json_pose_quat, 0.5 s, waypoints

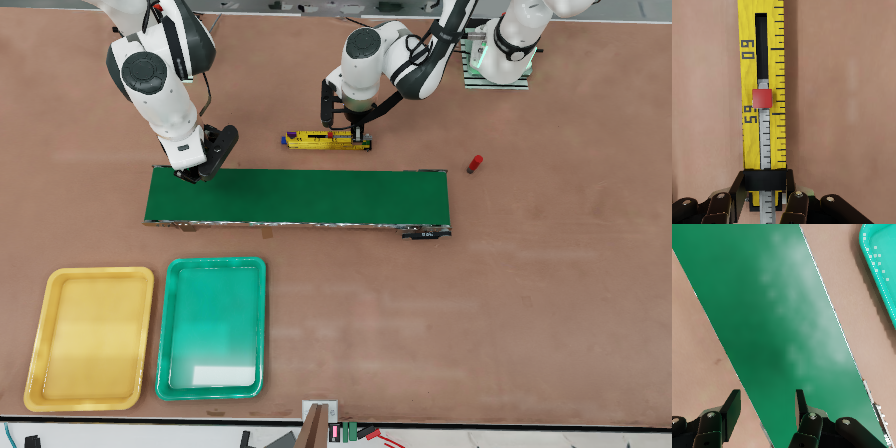R 440 -283 163, 0 0 -100, 90 -43 0, 50. L 273 80 46, 0 1 -100, -100 0 0, 36. Camera 865 19 1036, -32 1 -95, -1 100 1
{"right": {"position": [0.440, -0.283, 0.163], "rotation": [0.001, -0.845, -0.534, 0.002], "gripper": 0.050}, "left": {"position": [0.273, 0.080, 0.046], "rotation": [0.002, -0.708, 0.706, 0.004], "gripper": 0.036}}

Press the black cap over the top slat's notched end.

{"right": {"gripper": 0.049}, "left": {"position": [0.274, 0.079, 0.046], "rotation": [0.005, -0.705, 0.709, 0.007], "gripper": 0.047}}
